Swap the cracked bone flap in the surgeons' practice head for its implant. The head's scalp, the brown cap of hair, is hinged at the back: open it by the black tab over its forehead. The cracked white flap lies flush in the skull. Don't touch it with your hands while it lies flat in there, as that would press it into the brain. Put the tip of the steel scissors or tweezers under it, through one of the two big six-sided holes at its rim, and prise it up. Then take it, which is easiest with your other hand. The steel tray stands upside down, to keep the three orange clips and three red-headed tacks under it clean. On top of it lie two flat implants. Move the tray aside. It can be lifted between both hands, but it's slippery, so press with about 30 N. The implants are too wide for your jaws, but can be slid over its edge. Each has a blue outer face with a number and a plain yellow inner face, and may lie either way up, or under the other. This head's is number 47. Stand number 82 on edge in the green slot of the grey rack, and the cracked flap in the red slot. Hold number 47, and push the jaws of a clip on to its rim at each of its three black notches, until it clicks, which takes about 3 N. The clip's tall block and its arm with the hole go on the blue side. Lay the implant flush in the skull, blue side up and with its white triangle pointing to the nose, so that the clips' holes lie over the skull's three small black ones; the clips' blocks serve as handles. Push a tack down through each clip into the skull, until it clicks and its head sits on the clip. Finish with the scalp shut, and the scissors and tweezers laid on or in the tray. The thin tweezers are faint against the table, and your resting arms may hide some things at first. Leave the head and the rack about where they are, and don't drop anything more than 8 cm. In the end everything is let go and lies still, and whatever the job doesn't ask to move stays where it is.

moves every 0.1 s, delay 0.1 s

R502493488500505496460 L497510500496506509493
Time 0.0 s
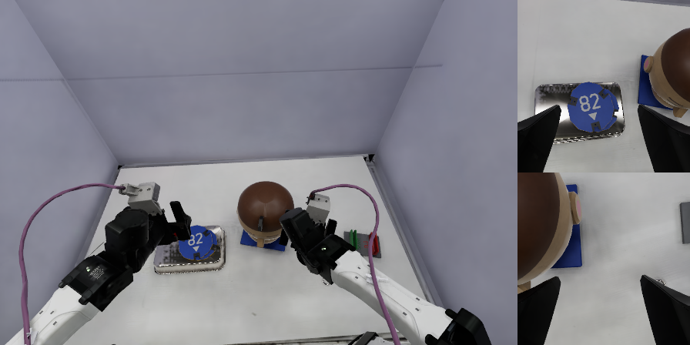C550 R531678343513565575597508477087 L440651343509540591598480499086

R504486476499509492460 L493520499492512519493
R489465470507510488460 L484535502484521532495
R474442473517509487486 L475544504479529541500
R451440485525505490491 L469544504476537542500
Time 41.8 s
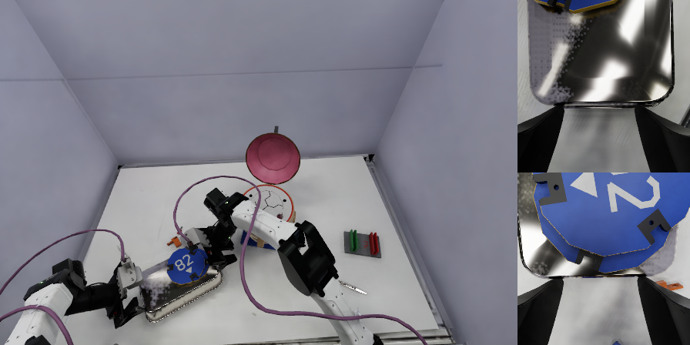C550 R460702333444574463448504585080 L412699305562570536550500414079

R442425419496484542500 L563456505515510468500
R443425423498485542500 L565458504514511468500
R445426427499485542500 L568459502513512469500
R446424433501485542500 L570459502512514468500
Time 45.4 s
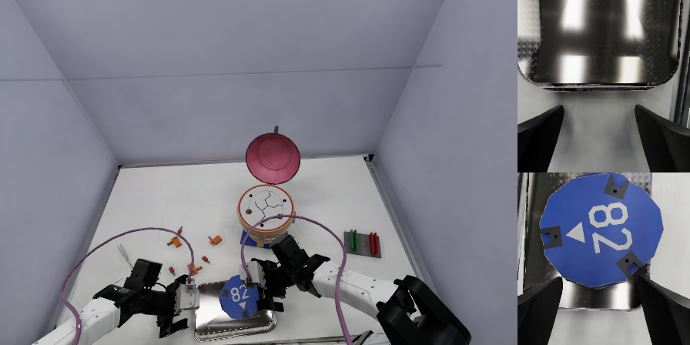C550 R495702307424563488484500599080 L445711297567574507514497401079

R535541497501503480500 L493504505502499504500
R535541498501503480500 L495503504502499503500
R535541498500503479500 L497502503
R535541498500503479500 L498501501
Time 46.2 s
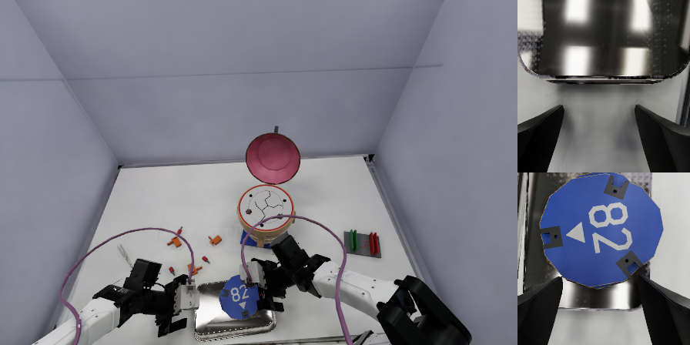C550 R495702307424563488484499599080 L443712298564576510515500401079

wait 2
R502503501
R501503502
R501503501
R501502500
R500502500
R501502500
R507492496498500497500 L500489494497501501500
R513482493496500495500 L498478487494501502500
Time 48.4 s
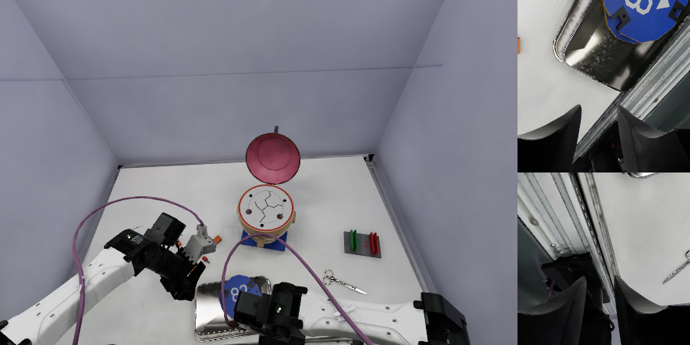C550 R521689279508599507517492598030 L452686306540591500571469437040

R472491522565499483500 L541497526487434527500
R452496519567492493500 L545501528492433527500
R438506509564484504500 L546505526498439524500
R430511501561478511500 L546508525502446522500
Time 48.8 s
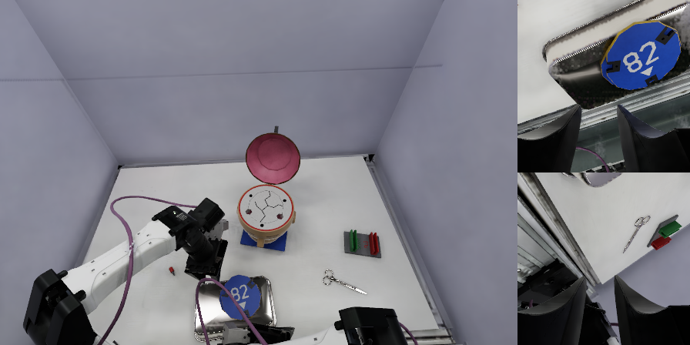C550 R514691279526578557505440580030 L467686314518598500598482488040

R433516490552473514500 L535508518504460517500
R437517482544470515500 L525506513505472513500
R452512483532475512500 L510501508505482509500
R465506486523479509500 L501497506505488507500
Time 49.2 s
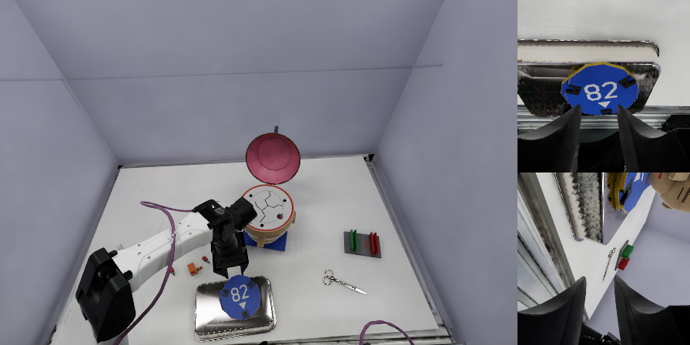C550 R498701273503546589495412546030 L480690319505600503597494522040

R477497494515487507500 L498496505504493505500
R484491499511491505500 L497496505504495505500
R487490502508493503500 L498496505504497504500
R490490501508494501500 L498495505504497504500
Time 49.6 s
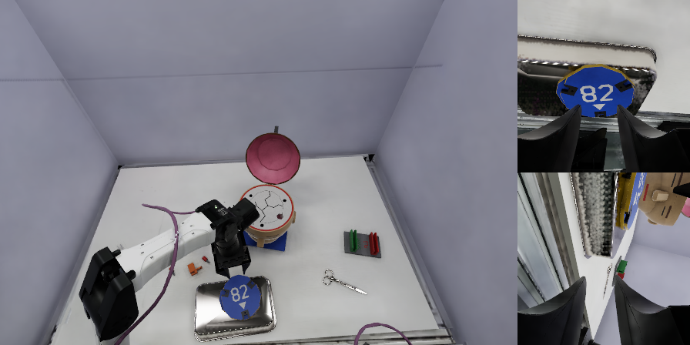C550 R493704270492537593497407537030 L480690320503600504596496528040

R491491501507494500500 L498496504503498504500
R491492501507494500500 L499498502502499503500
R492493501506495500500
R494495500504496500500 L498502499
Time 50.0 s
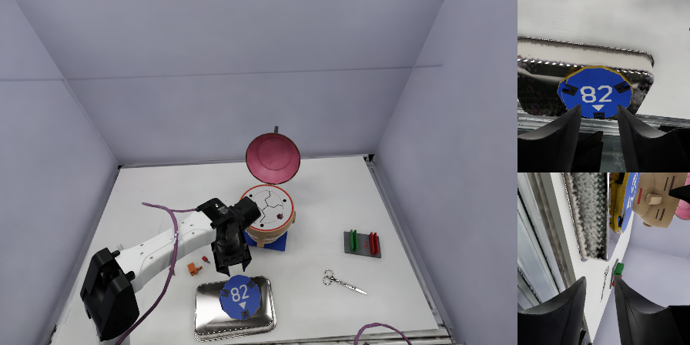C550 R492703270489534594497406534030 L480688321500600508595498530040

R497497500503498500500 L499502499
R499498500
hold
hold
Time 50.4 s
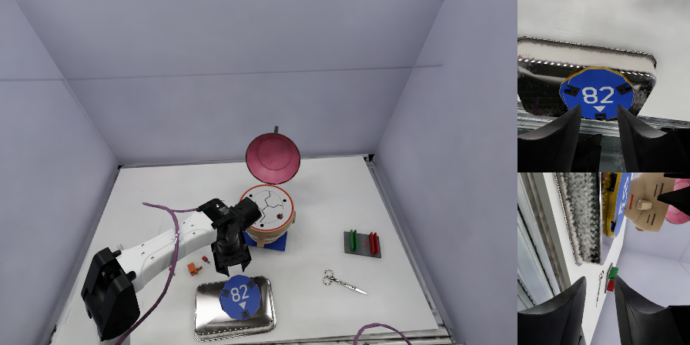C550 R490701271486530594496405530030 L480689321499600508595499530040

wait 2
L499511508500501498500
L498521517501501497500
L495530519
L493535519499500499500
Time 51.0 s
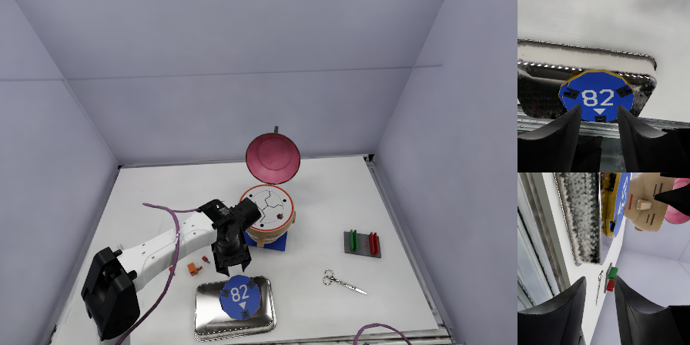C550 R491701271486530594496405530030 L479691322499600508595499530040

L496531512
L500524505
L502519500500502498500
L501517498499502498500
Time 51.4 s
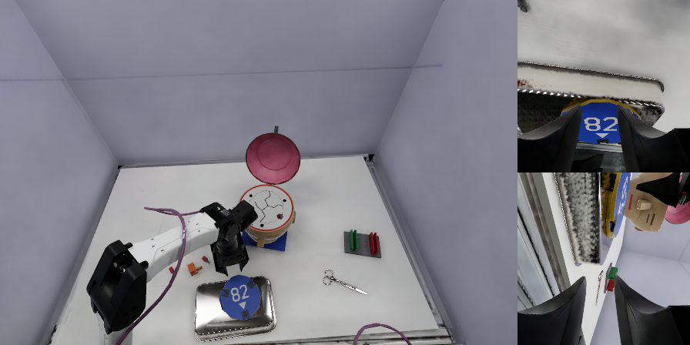C550 R491701271486530594496405530030 L477700325497600507595500531040

L501512499
L501509499
L501505500
L501505500
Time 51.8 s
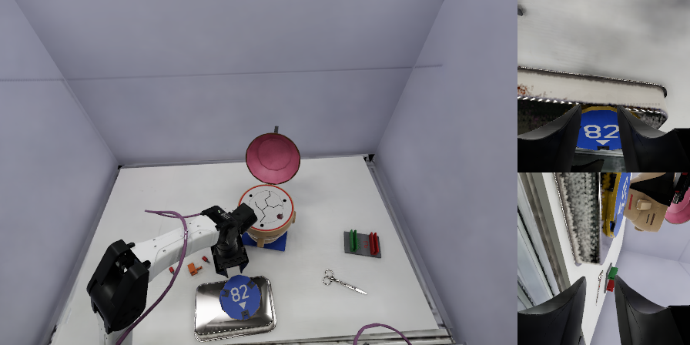C550 R491701271486530594496405530030 L477702325498600507595500531040

L500505499
L500505499
L500504498
L500503499
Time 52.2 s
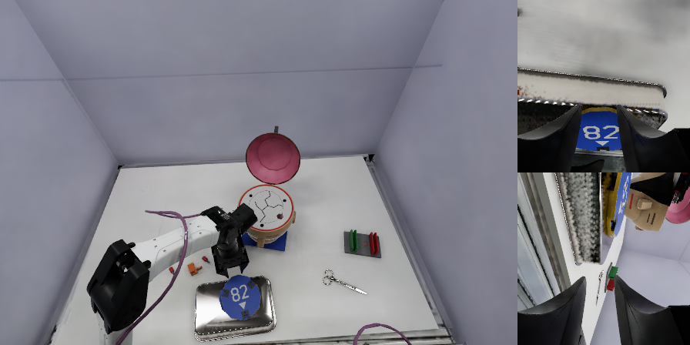C550 R491701270487530594496405530030 L477703324499600507595499530040

hold
hold
hold
hold
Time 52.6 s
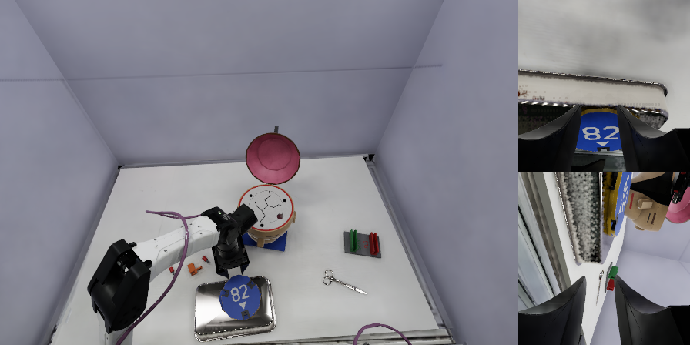C550 R491701270487530594496405530030 L478703324500600506596499529040

hold
L500499496
L502499492
L504499487
L506497484
L508495481
L509493479502498499500
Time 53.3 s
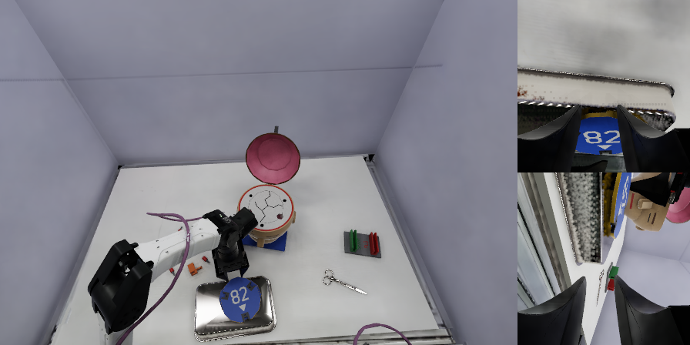C550 R491701270487530594496405530030 L478705322499600505596500529040

L508493478502497499500
L507494477501497499500
L507493478501497499500
L507493479502497499500
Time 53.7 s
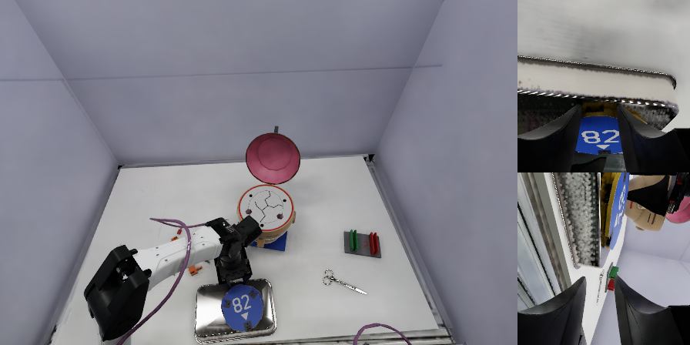C550 R491701270487530594497405530030 L480705316499600505596499529040

L507493478502498499500
L507493478502499500500
L505493484
L503493491
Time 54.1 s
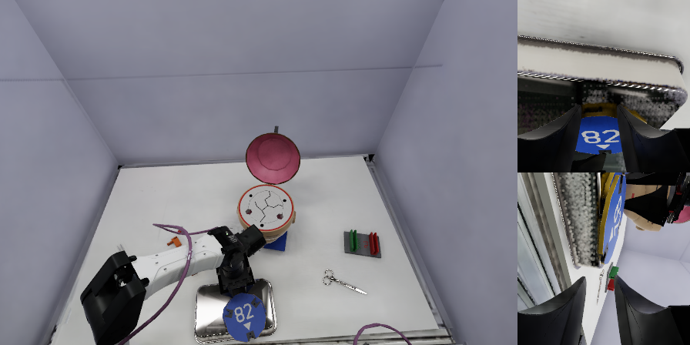C550 R491701270487530594497405530030 L482705310499600505596499528040

L496485496501497501500
L491477498500497502500
L493465493500497502500
L497452490
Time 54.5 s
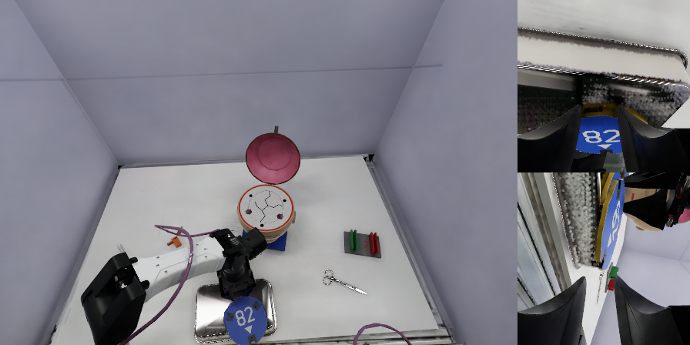C550 R491702270487530594497405530030 L482704308497600503596502528040

L505448492503498498500
L509450494505499496500
L506464495504499497500
L502475497503499498500
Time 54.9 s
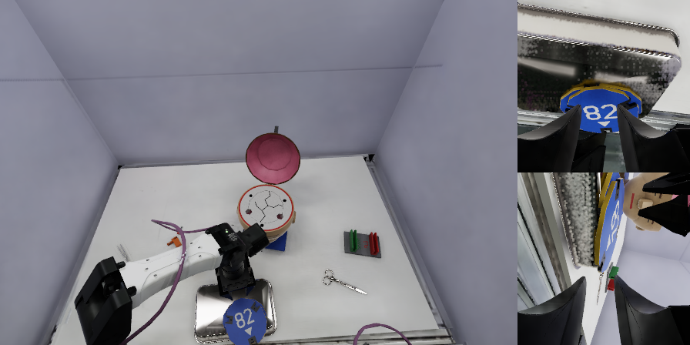C550 R491702270487530594497405530030 L483695306498600504596501528040

L500482499502498499500
L501483500503498498500
L502483501503498498500
L502483501503498498500
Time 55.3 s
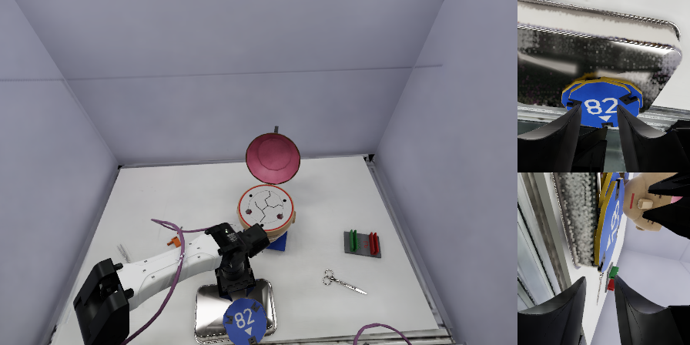C550 R491702270487530594497405530030 L483694306498600504596501528040

L503484501503498498500
L502487501503499498500
L501494500
hold
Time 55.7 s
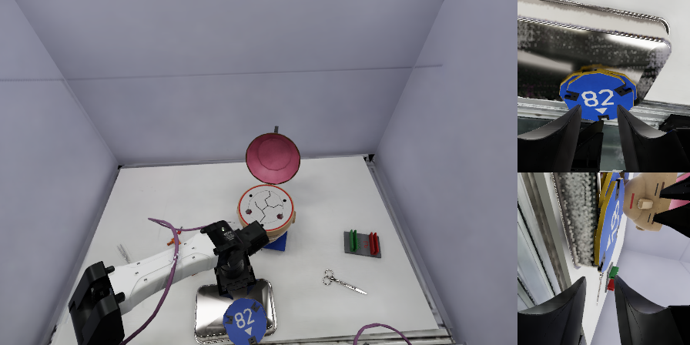C550 R491702270487530594497405530030 L483689306500600506596498529040

L499503501
L500503501
L500503501
L500503501
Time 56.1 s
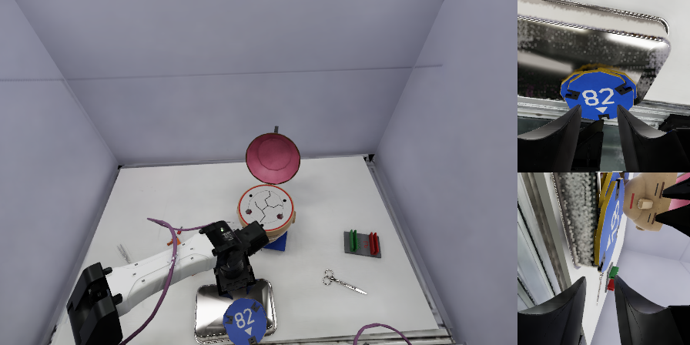C550 R491702270487530594497405530030 L483689306500600507596498530040

L500503500
L500503500
L500503500
L500503500
L500503500
R495503502499496500488 L496512504500488499500
R491505504499493500488 L492521508501476497500
R492504507499492500491 L483530506500472498500
R496499510500491500500 L479529506501472498500
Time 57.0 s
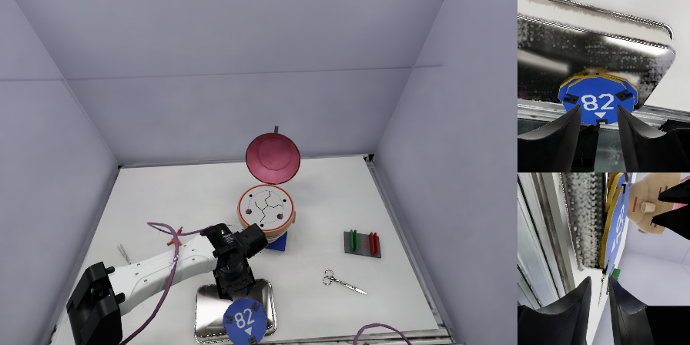C550 R490704270485532594495405532019 L482693305498600506593500538040

R496493508500493502500 L487519505502481497500
R494490506500495503500 L496513503503489497500
R493490504501497504500 L501511501502495497500
R496492505502498503500 L500512499501497498500
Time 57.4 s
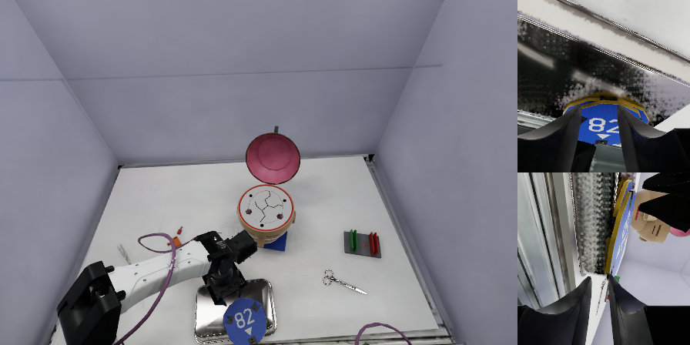C550 R489705271481534592492406533019 L477701305496600504585501553040

R498491505502498502500 L498509498
R498492505502498502500 L498505499
R499492505 L499502500
R499493504 L498502499
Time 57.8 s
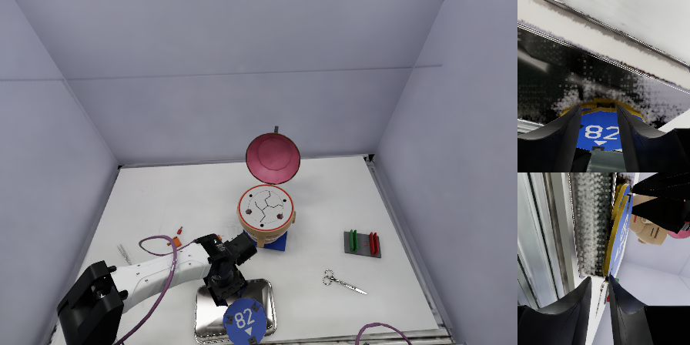C550 R489704271479533592492406532019 L477703306497600505584499555040

R499496503 L498502499
L497502498
L497501498
L498500499
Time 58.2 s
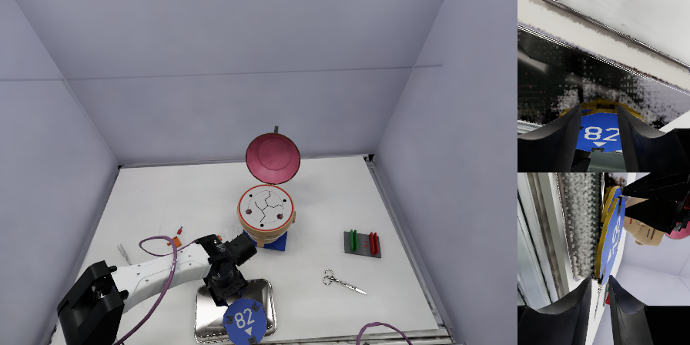C550 R488702272478532592493405531019 L477703305497600505584500555040

L500498500
L501497500
L501498500
hold
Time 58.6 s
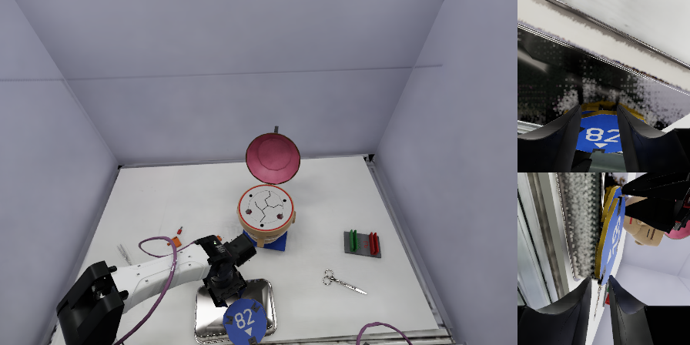C550 R488702272478532592493405531019 L477704305497600505583500555040

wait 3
R500501502 L501499498
R499500504 L501499498
R499500506 L501499498
R499499507
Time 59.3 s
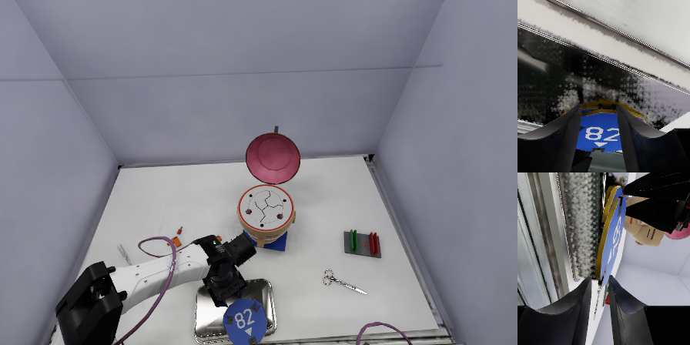C550 R489703273478532592493405531019 L477703305497600505583499555040

R498498506
R496496505
R496496504
R497496505
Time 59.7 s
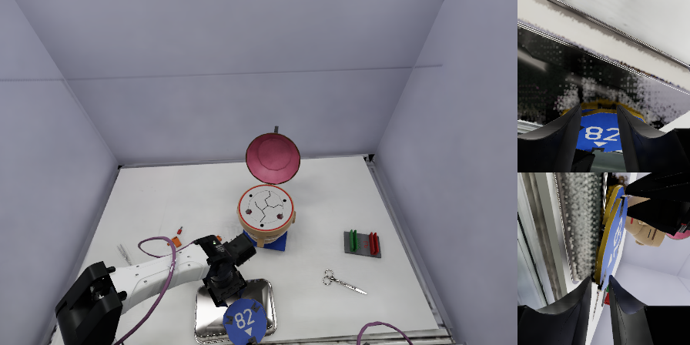C550 R489703275479532592492405531019 L477703305497600506583499556040

R498496503
R497496502
R496496500
R497496500
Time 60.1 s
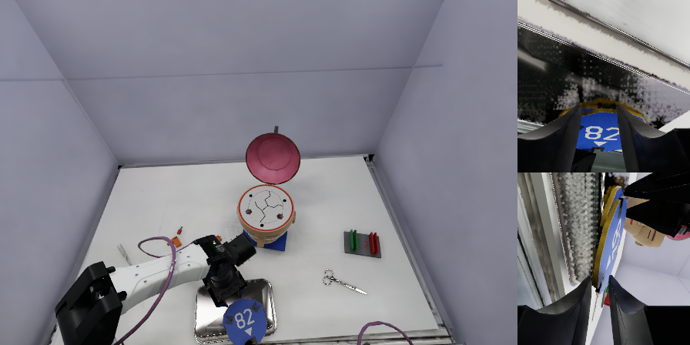C550 R489703276479533592492405532019 L477703305498600505583499556040

R497496500
R497496500
R497497500
R498498500
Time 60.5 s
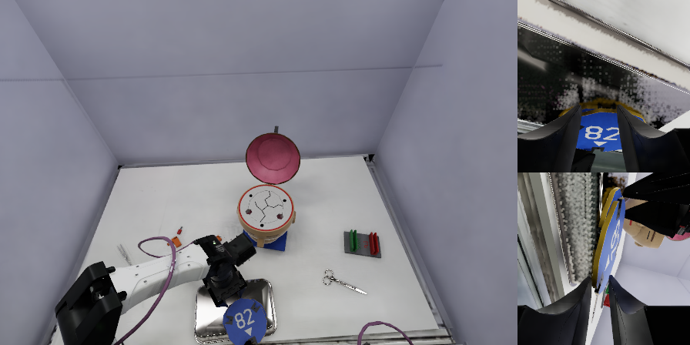C550 R488703276479532592492405531019 L477703305498600505583499556040

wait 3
R500499500 L500499499
R500498500 L500498499
L500498500
L500498500
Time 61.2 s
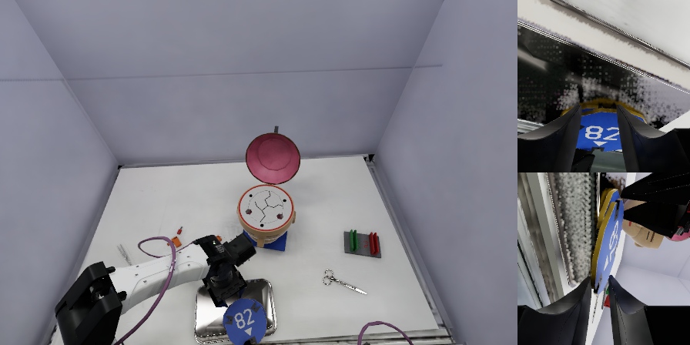C550 R488702276478532592493405531019 L477703305498600505583499556040

L502498498
L504498495
L506498493
L507499491
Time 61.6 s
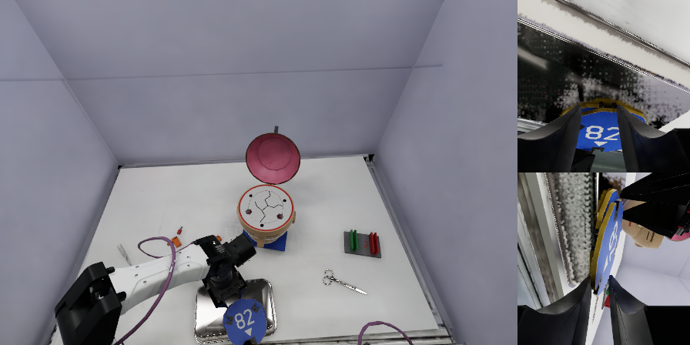C550 R488702276478532592493405531019 L477703304497600505583499556040

L505499494
L505500494
L504501493
L504501494
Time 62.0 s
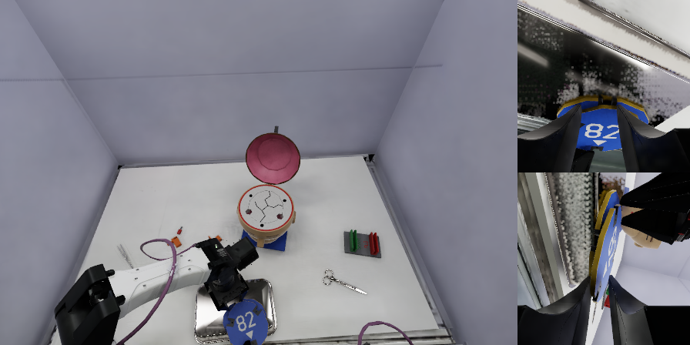C550 R488702276478532592493405531019 L478702303498600505583499556040

L503501495
L501501498
hold
hold
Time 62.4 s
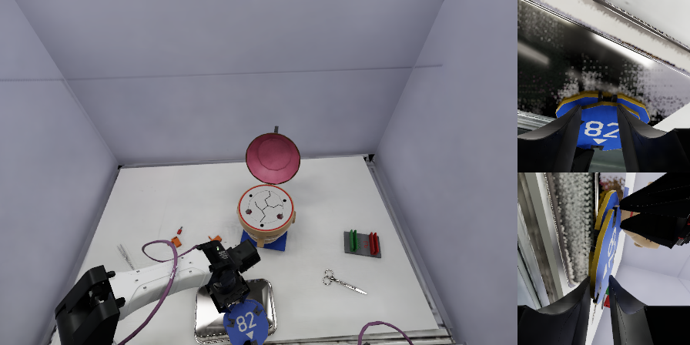C550 R488702276478532592493405531019 L479702301498600505583499556040

L493491501499501503500
L486481502498501504500
R500500500500500500493 L484465508498501504500
R499500500500500501493 L485451516
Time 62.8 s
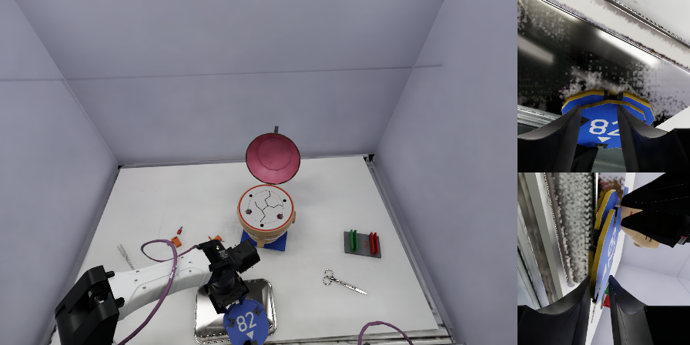C550 R488702276478532592493405531018 L477700300495600503583502556040

R500497499500500500483 L491451522501501499500
R501494498500500500488 L494459521502501498500
R501488498500500499492 L494477512
R502487496497501500493 L495489505
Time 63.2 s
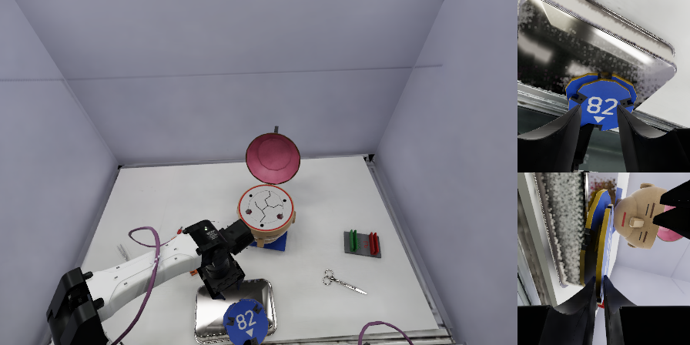C550 R488699276477529593491404528007 L476687306498600505582499557040

R501486495496502501495 L496496503
R501485495496502501500 L497497504
R501484495496502501500 L499497505
R501484495496502501500 L500497506
